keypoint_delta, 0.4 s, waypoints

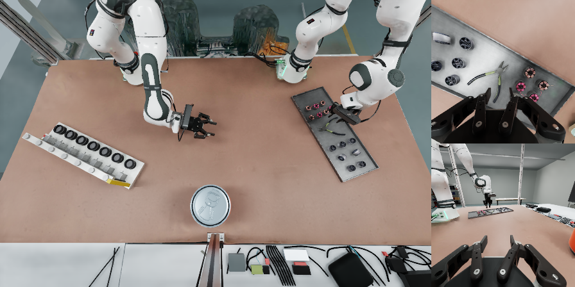R -22 805 366, 96 23 -15, -15 0 -99, 61. L 666 866 456, -1 100 4, -74 -3 67, 50. Camera 943, -2 94 33, 100 2 0

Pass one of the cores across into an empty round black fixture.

R500500500499500496500501505 L611500383480502458523498527
